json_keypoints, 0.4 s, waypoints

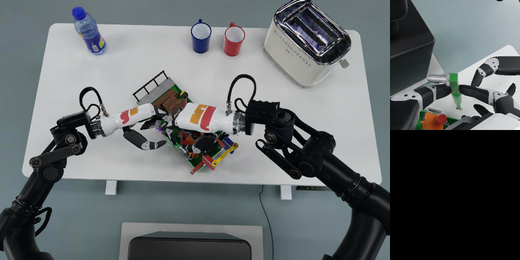R 356 41 309, -46 54 -70, 51 81 29, 7, tips -8 117 202, -9 149 204, -16 119 145, -37 123 145, -55 128 144. L 382 72 289, -55 -79 -27, 78 -60 17, 26, tips -17 121 184, -11 175 185, 1 134 131, 21 141 129, 39 150 128. Camera 182 -12 1023, 29 1 -96, 4 -100 0
{"right": {"points": [411.6, -24.4, 392.6, 348.8, 29.8, 304.9, 362.9, 51.9, 312.7], "thumb": [-7.9, 116.9, 202.0], "index": [-8.6, 148.8, 203.6], "middle": [-16.2, 119.0, 145.0], "ring": [-36.5, 123.4, 144.8], "little": [-55.0, 128.1, 144.2]}, "left": {"points": [447.6, 167.1, 321.1, 399.9, 58.1, 292.9, 363.8, 85.8, 285.0], "thumb": [-16.6, 120.8, 184.3], "index": [-11.0, 175.2, 184.7], "middle": [1.1, 134.2, 130.9], "ring": [20.6, 141.0, 129.4], "little": [38.6, 150.0, 128.4]}}

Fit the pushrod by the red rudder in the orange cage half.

{"right": {"points": [411.8, -24.4, 392.6, 350.9, 32.9, 306.0, 361.2, 49.0, 311.7], "index": [-8.6, 148.7, 203.6], "middle": [-16.1, 119.1, 144.8]}, "left": {"points": [431.7, 141.6, 311.9, 385.1, 31.0, 285.6, 344.7, 62.4, 276.5], "thumb": [-16.6, 121.0, 184.3], "index": [-11.0, 175.1, 184.6]}}
